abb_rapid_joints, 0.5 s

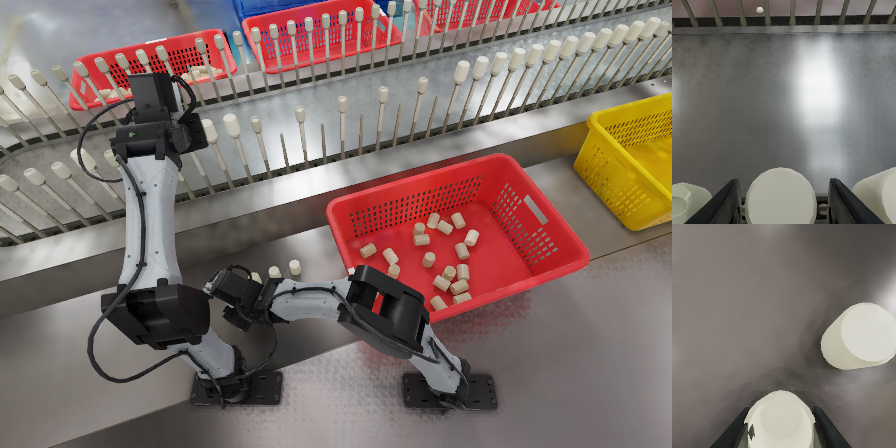R joints 72 122 82 -14 5 6, 180 260 31, 26 53 -81, 90 -43 1, 27. L joints 10 95 111 -56 -8 -6, 436 334 352, 74 26 -62, 33 -94 0, 43. Camera -116 -4 874, 54 3 -84, 2 -100 -2
T_ROB_R: MoveAbsJ [71.6,121.6,81.9,-14.5,4.6,5.6], vmax, fine, tool0;
T_ROB_R: g_MoveTo 27.4;
T_ROB_L: MoveAbsJ [9.8,94.6,111.3,-55.6,-7.6,-5.7], vmax, fine, tool0;
T_ROB_L: g_MoveTo 43.2;

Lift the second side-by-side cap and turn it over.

T_ROB_R: MoveAbsJ [71.7,121.4,81.1,-13.7,4.9,5.4], vmax, fine, tool0;
T_ROB_R: g_MoveTo 42.4;
T_ROB_L: MoveAbsJ [9.9,94.7,111.7,-55.8,-7.6,-5.7], vmax, fine, tool0;
T_ROB_L: g_MoveTo 29.6;
